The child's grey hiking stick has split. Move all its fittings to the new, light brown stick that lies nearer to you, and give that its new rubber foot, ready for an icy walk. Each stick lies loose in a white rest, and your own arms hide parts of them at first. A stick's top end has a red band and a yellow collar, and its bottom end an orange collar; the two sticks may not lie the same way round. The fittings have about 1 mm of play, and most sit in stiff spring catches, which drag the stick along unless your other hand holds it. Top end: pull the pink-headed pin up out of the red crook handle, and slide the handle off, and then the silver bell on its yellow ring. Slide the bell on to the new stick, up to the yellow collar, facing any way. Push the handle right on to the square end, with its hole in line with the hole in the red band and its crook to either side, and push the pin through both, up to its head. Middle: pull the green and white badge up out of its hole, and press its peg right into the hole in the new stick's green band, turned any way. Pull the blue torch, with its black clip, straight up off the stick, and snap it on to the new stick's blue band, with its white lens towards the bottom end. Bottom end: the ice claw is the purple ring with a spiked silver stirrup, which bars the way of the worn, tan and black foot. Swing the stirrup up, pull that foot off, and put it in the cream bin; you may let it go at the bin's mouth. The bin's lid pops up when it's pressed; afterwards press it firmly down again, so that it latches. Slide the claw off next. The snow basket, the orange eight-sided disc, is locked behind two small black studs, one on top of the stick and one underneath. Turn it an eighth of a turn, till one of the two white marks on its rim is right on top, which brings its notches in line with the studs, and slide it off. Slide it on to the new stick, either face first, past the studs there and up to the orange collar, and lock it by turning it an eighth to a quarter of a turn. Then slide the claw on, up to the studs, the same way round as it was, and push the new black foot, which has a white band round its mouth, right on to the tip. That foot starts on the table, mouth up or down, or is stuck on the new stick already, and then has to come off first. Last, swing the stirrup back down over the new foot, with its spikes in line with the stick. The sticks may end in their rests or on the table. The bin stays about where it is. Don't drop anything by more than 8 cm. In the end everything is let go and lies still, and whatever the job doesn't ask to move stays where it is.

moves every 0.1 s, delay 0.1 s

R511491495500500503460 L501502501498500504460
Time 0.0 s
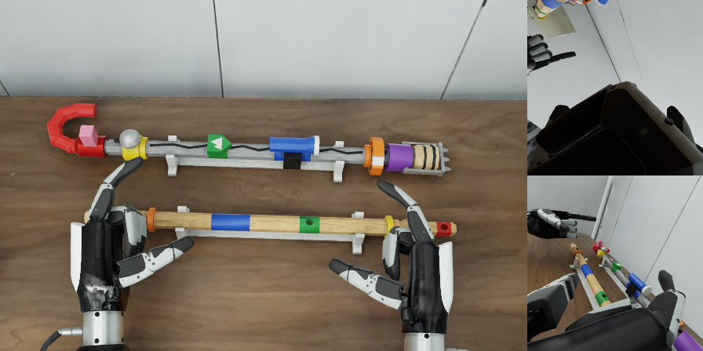C563 R530681324414494551550466580097e549700213 L470675328585464539449464578098e452700220

R520482490500499506460 L503504501496501509460
R520484491500500505481 L502503500497501508470
R521485491500500505500 L502501500498501508489
R522482489499499507500e516500492 L503504500497501509495
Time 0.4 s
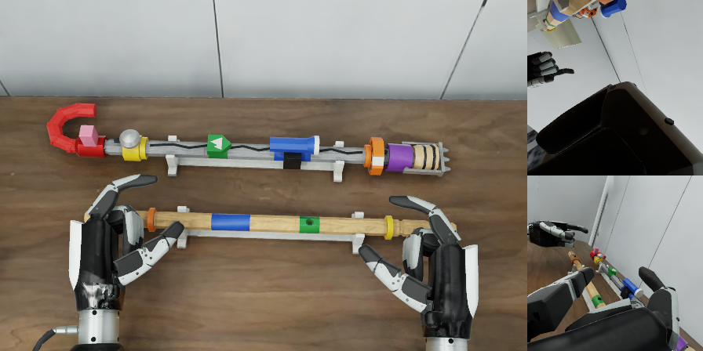C563 R538674321415487551552469579056e552700211 L470677329588475540453463580046e450700220

R527479487499500507500e519500491 L504504501496501511500
R520485490500500503500 L503501500497501508500
R515488492500500503500 L504501501497501510500
R514488492500499505500 L505504502495501515500
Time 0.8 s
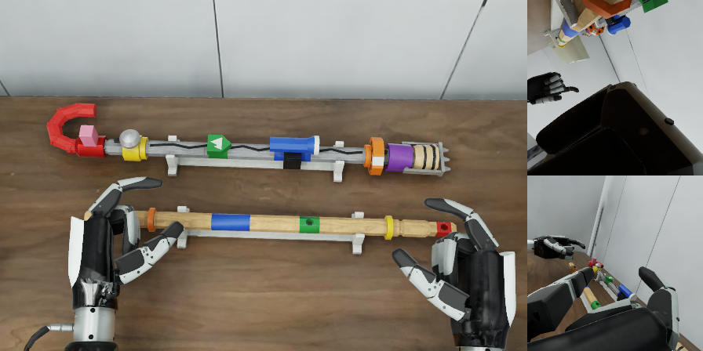C563 R546668317416481551555473579056e557700209 L470679329590489541458461582046e446700221

R509492494500500503500 L507505502493502517500
R504497497 L507503502494502517500
R499501499 L507503502494502517500
R498502500 L507503502494502517500
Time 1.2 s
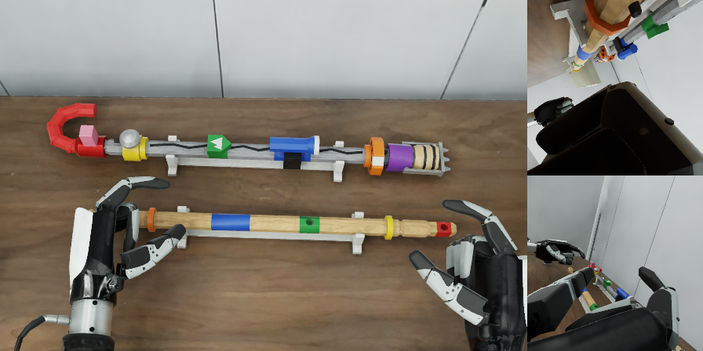C563 R549665315417479552556473579056e558700208 L472683330590515540468460586046e445699224

R497502500 L507503502494502517500e541500510
R497501500 L508502503493501514500
R497501499 L507502503493501513500
R498501500e506500499 L507501503494501514500
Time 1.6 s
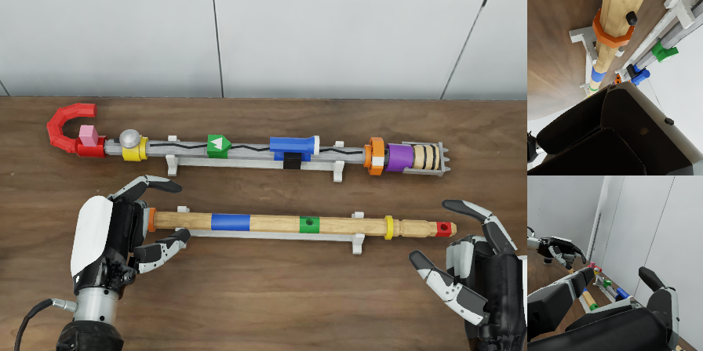C563 R549665315417479552556474579056e558700208 L474687331583543534482462591046e453699228

R497501500e506500499 L506502504494501515500
R497501499 L507503503494501515500
R497501499 L508502504494501515500e517494515
R497501499 L509503503493502515500e517494515
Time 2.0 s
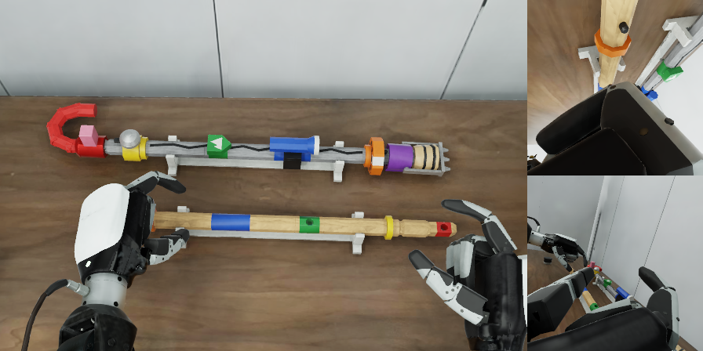C563 R549665316417479552556473579056e559700208 L474690332569565530490467594046e459697233

R497501499 L512502503494503515500
R498501499 L510503504494502516500
R498501499 L511505503493502516500e518492514
R498501499 L511505503493502515500e524491512
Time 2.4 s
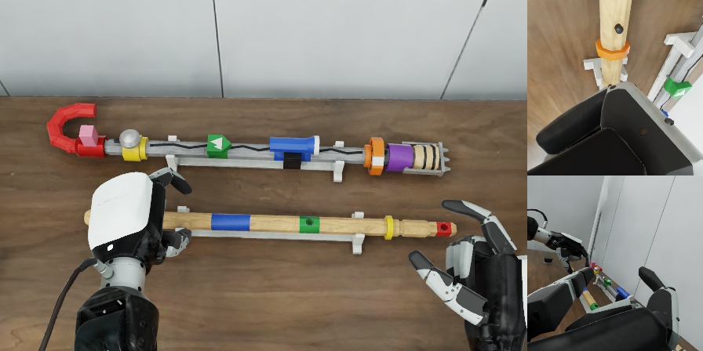C563 R549665315417479552556474579056e560700208 L475692333551583523499474597046e463695238

R498501499 L512505502495502510500
R497501500e506500500 L508506502496501507500
R497500500e507499500 L505508501496501507500
L505506501497501505500e514496501
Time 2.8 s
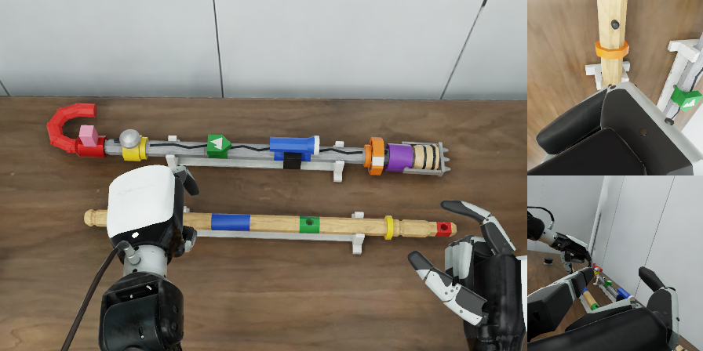C563 R549666315417479551555474579056e560700208 L477695334540590517502480598046e469693240

L505505501498501503500e515496499
L505506500
L502506500
L500504499
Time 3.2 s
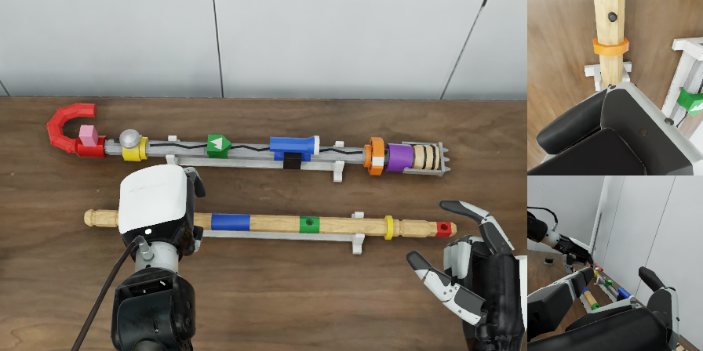C563 R548666315417479551555474579056e561700207 L479697335537591516504481598046e472692241

L501502499
hold
hold
hold
L500501498
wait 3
L501507500
L502512500
L502512499
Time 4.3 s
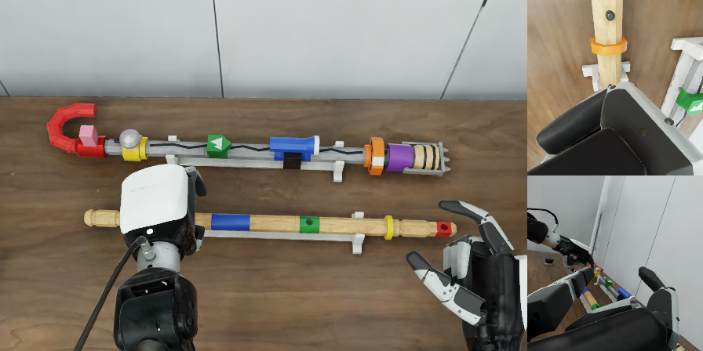C563 R548665315417479551555474579056e561700207 L479698335537591516504481598046e472692240

L502513498
L502511499
L502512499
L502511499
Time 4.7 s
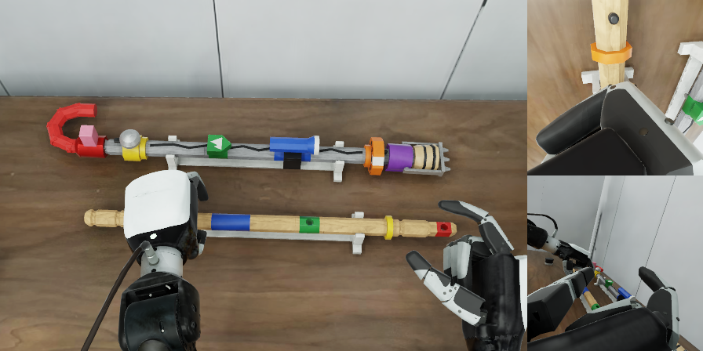C563 R548665315417479551555474579056e561700207 L480702335537591516504481598046e472693238

L502509499
L502509499
L502509499
L502507499
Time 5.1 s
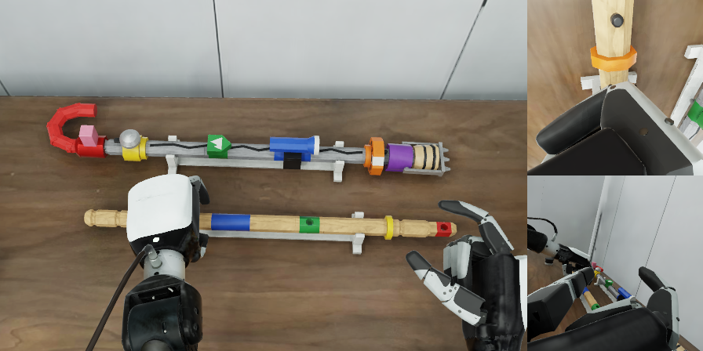C563 R548665315417479551555474579056e561700207 L480705335537591516504481598046e472693237

L502505499
L501503499
L501502499500501500460
L501502499500501500460
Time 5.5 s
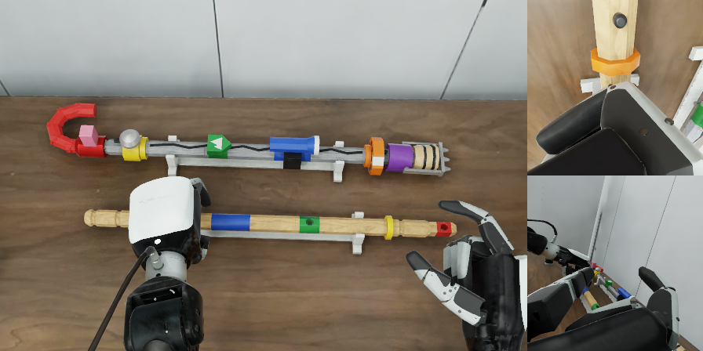C563 R548665315417479551555474579056e561700207 L480706335537591516504482598021e472693237

L501501500500500500484
L501501500500500500483
L500501500500500500483
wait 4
R500499500500499500500 L501493499502500500490
R500497500501498500500 L501485499504500500490
R499494500502498499500 L501476500507500499490
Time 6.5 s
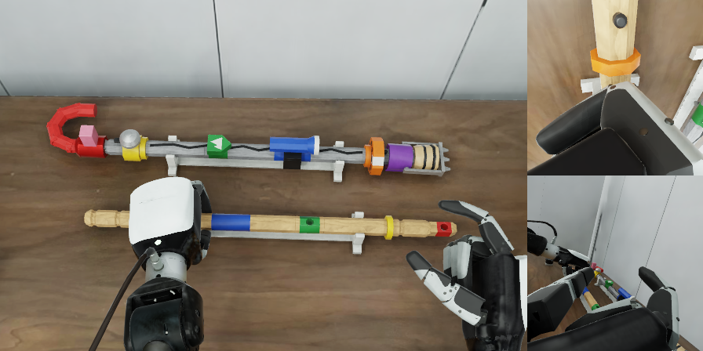C563 R548665315416478551555474580056e562700208 L480705335537591517504480598021e472693236

R499493501502498499500 L501468501509500498490
R499491501503497499500 L503464504511501494490
R499490501503497499500 L505462506511502490490
R499490501503498499500 L504462507510502486490
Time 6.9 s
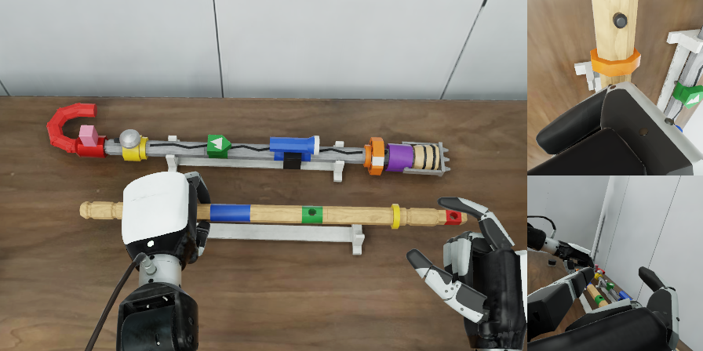C563 R548663316415478547552472581056e564700209 L482695335545586525504470595021e472693236

R499490501503498499500 L502461509511502484490
R498490501503497499500e513498506 L502461510511502484490
R499491501503497499500e514498506 L502463509510502484490
R498491501503497499500 L503464508510503484490
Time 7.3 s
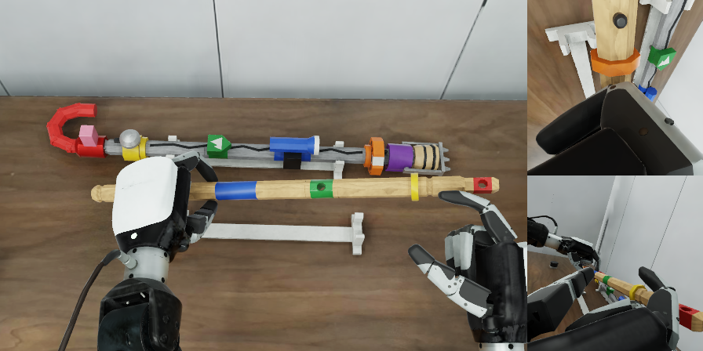C563 R548660316413477544549469581056e566699211 L484682338564570532499459591021e472693238

R498491501503498499500 L504465507510504484490
R498491501503498499500 L505466506508504484490
R498491501503497499500 L504468506507505484490
R497491501503497499500 L506467506506506483490
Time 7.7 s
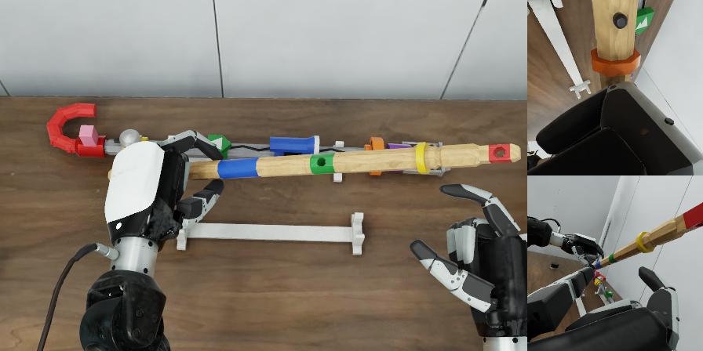C563 R547657316412476541547466582056e569699213 L487671340581549532494452588021e473692241

R498491502503498499500 L507468507506506483490
R498492502503498499500e511497507 L508470507504506482490
R497492502502497499500e512497508 L509472506503506482490
R497493502502497499500 L510473505502507483490e500494512
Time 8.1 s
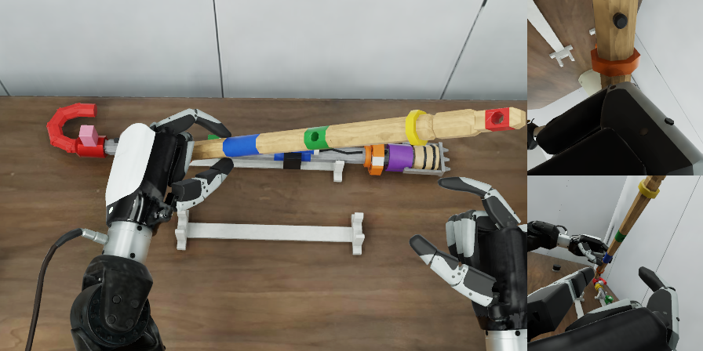C563 R546654317410476537544463582056e571698215 L490661342593526526490450586021e473690245

R497493503502497499500 L510475505501507483490e499495512
R492488508502495499500 L509478505501507483490
R486482513503493499500 L509480505501506483490
R480477519503491499500 L508484505501505485490
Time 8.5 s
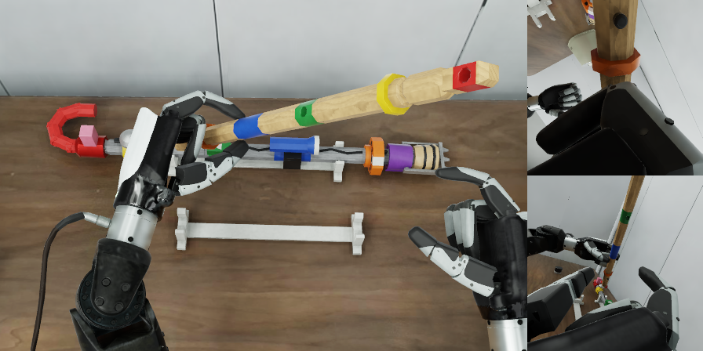C563 R544649319408475532539461583056e574697221 L494654343599503517487453587021e474688249

R477477523501490499500e511489542 L510486504501506486490
R478478522501491499500e512487540 L508487503501505488490e497498505
R477479522501491499500 L507488503501505488490e495500504
R475480524501491499500 L509492502501505489490
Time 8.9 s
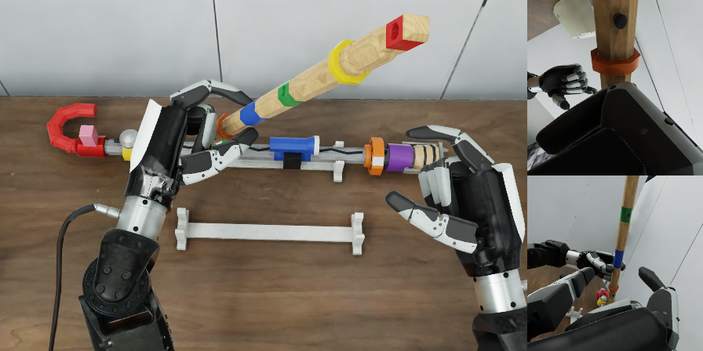C563 R536642327405475520529460587056e577693235 L497649344598484510484456588021e476686250

R475481524501491499500 L509494503501505490490
R473482522501493499500 L510492503501505488490
R472486519500495500500e498486531 L509490503501505487490e495500503
R476491514500496500500e500488523 L508492502501505489490e490502503
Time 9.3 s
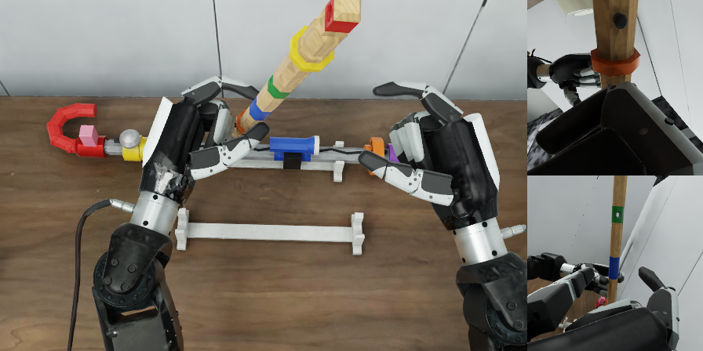C563 R527636335404475512521460589056e576689247 L500648345594467504482460590021e476686251

R478496509500497499500 L507498501501504496490
R483497508 L504499500501502497490
R485498507 L503497500501501497490
R485499505 L502496499502501497490e487504501
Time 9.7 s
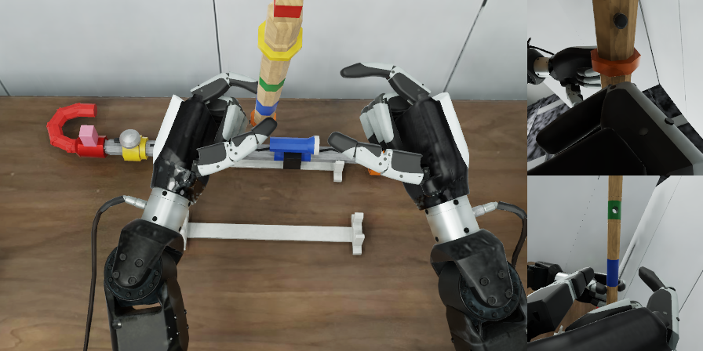C563 R520635338403475509519460590056e574686252 L502648345593462501483461591021e474686252

R489499504e502495508 L502495499e483505501
R492498503e505494507 L503498499
R492499502 L502498499
R492499503 L501498499
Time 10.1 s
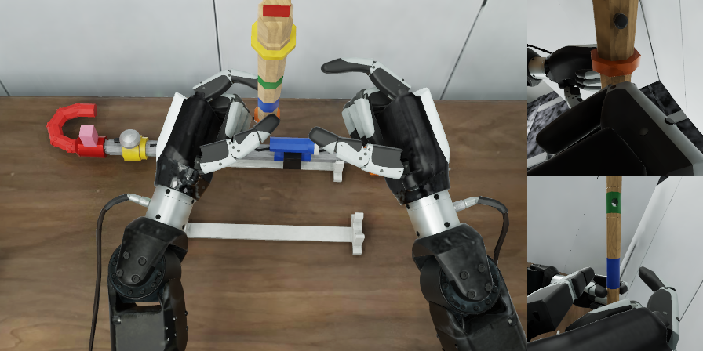C563 R517635340404475509519460590056e573685254 L503647346592460500483460590021e470687252

R492499503 L500497498e485504501
R493499503 L500496498e482504501
R495499501e503496504 L501499498
R498499501e505496503 L501498498
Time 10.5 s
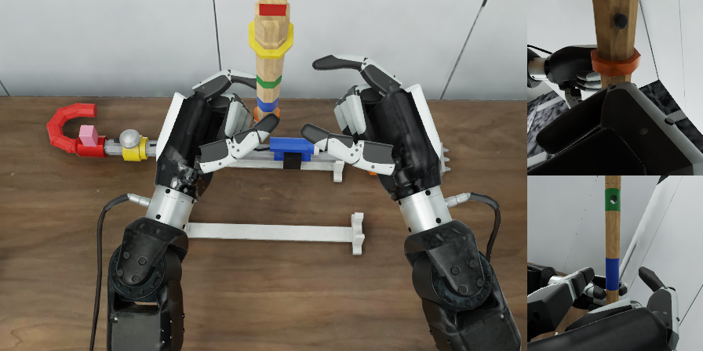C563 R514635341404475509519461590056e573685256 L502647346592460500483460590021e467688252

L501496498
L501496499
L500496499
L500496499
L500497499
L500497499
L500497499
L500496499
L500496498
L500497499
L500497499
L500498499
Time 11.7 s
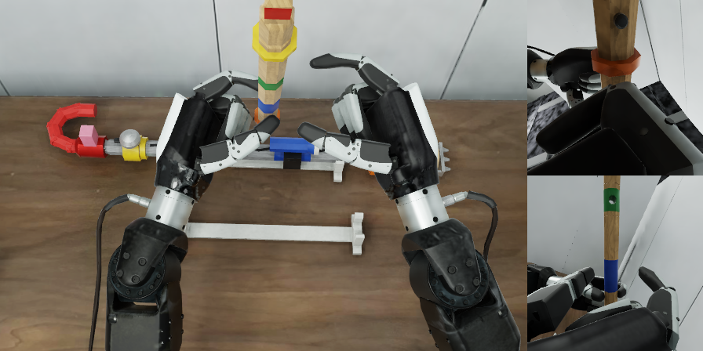C563 R514635341403475509519460590056e573684256 L503647346592460500483460590021e466688252

L500498499
L500498499
L500497499
L501497499
L501497499
L500498499
L500498499
L500498499
L500497499
L500497499
L500498499
R492502501 L500498499
R484503503499500500500 L500498499
R485503502 L500498499
R484501500 L501498499
R486501501 L501498499
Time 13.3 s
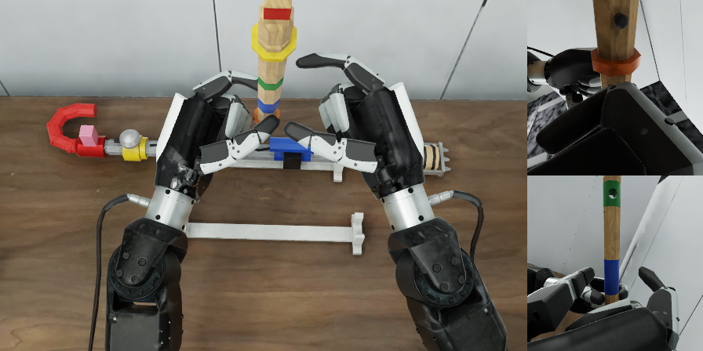C563 R510635341404475509519460590056e570684257 L503647346592460500483460590021e466688252

R486501501e496497505 L500498499
R487501500e498497505 L500498499
R490500499 L500498499
R492500500 L500498499
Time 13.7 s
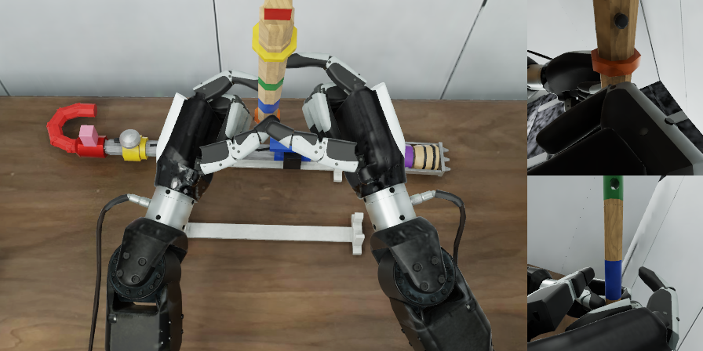C563 R505636342403476509519461590056e569684259 L503647346592460500483460590021e466688252

R492500500 L500497499
R490500499 L500497499
R492499499 L500499500
R495500500e503496504 L501500500
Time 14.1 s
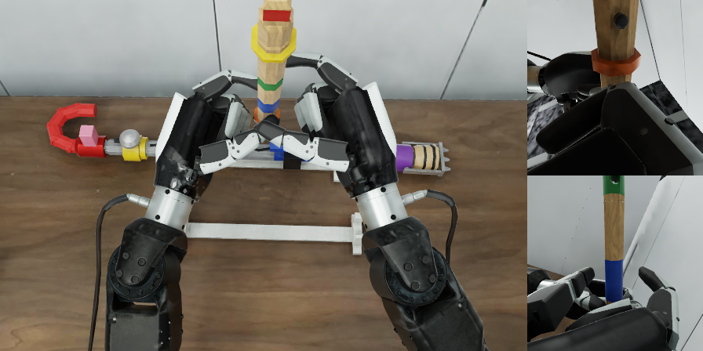C563 R503636342404475509519461590056e568683260 L503647345592460499483460590021e466688252

R496500500e505496504
R497500500500499500460
R499500500500499500460
R500500500500500500470
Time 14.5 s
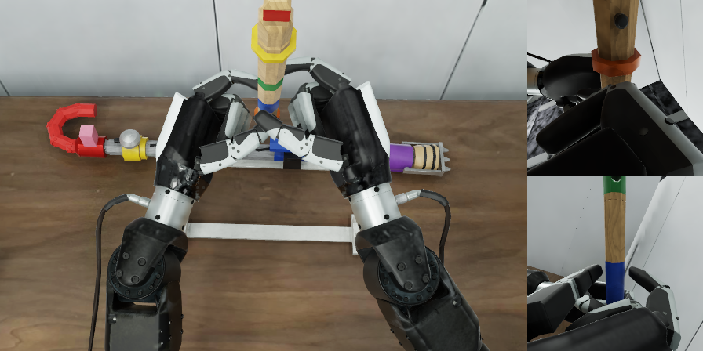C563 R502636342404475509518461590021e568683260 L503647345592460500483460590021e466688252

R500500500500500500483
R500500500500500500483
R500500500500500500483
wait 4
L500500500500500500533
L500500500500500500533
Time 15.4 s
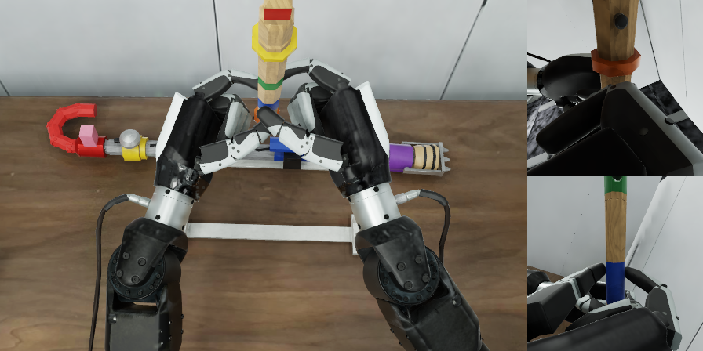C563 R502636342404475509518461590021e568683260 L503647345592460499483460590023e466688252

L500500500500500500522
L500501500499500500506
hold
hold
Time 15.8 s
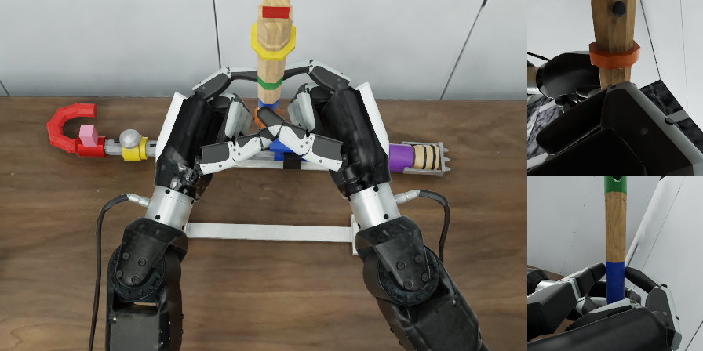C563 R502636342404475509518462590021e568683260 L503646345592460499483459590043e466688252

hold
L499501501
hold
L484502499
